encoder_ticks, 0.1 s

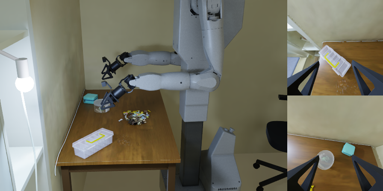R joints 5 -9 1 98 0 -41 1, 603 -277 256, 78 -6 -62, 4 -99 14, 89. L joints -6 8 0 -98 0 40 -1, 593 284 245, 78 9 -62, 0 -99 -13, 89. Torso joints -65. Base. Camera 524 1888 885, -9 -93 -34, -100 10 0
2104,1946,2060,3159,2050,1580,2057,89,1977,2135,2049,937,2053,2507,2035,89,-65,0,0,2048

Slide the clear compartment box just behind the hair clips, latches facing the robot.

2104,1946,2060,3159,2050,1580,2057,89,1977,2135,2049,937,2053,2507,2035,89,-65,9,-5,2048
